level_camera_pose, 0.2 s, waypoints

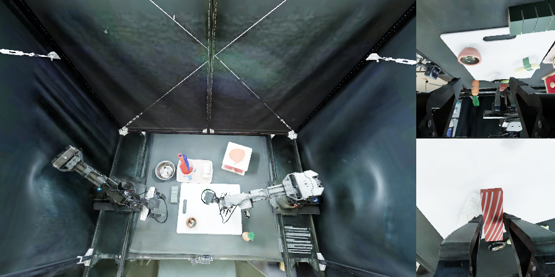R 110 1046 100, 1 100 0, 36 0 93, 24. L -206 981 91, 70 70 -13, 19 0 98, 62. Camera 1127, 1 90 44, 100 -2 0
R528761275501600500536500593024 L448745273570570487519500598062

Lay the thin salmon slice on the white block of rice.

R530763271501600501552499586000 L448745273569571487519500598062
